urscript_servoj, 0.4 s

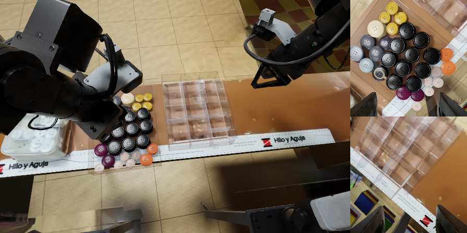R joints 1 96 92 -82 -21 -35, 311 -207 192, 5 36 -93, 61 -75 -26, 49. L joints -28 77 72 -65 3 21, 258 131 186, 28 -20 -94, -74 -66 -8, 56. Camera 68 40 558, 41 -10 -91, -12 -99 5
servoj([0.0226, 1.6817, 1.6135, -1.4382, -0.3722, -0.6167]) # right
rq_move(127) # right
servoj([-0.4843, 1.3523, 1.2619, -1.1295, 0.0451, 0.3614]) # left
rq_move(109) # left

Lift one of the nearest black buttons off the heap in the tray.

servoj([0.1558, 2.0144, 1.8152, -1.5405, -0.5214, -0.9751]) # right
rq_move(182) # right
servoj([-0.6139, 1.5143, 1.1301, -0.9284, 0.0751, 0.6206]) # left
rq_move(133) # left
